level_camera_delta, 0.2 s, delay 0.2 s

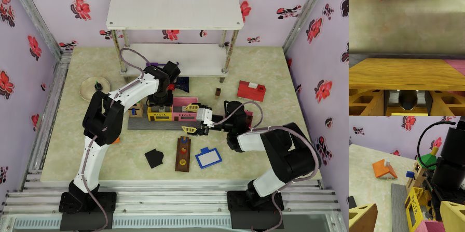R 46 789 434, -97 9 21, 16 -36 92, 60. L -53 889 561, -1 98 21, 100 1 0, 37. Camera 952, 0 87 49, 100 0 0

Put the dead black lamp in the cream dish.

R500500500500500500499 L500501500500500500495
